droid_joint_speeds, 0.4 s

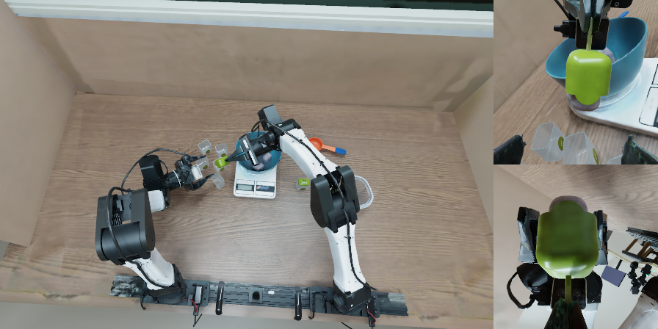R joints 28 135 115 -49 -69 82, 383 115 176, -29 90 -32, -78 -42 -47, 3. L joints 15 104 37 35 67 55, 380 192 127, 56 -80 -21, -79 -45 -42, 60. Camera -18 32 928, 46 3 -89, 5 -100 0

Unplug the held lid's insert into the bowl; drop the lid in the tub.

[0.00, 0.00, 0.00, 0.00, 0.00, 0.00, 1.00, -0.14, 0.06, 0.03, 0.16, -0.10, -0.07, 0.33]
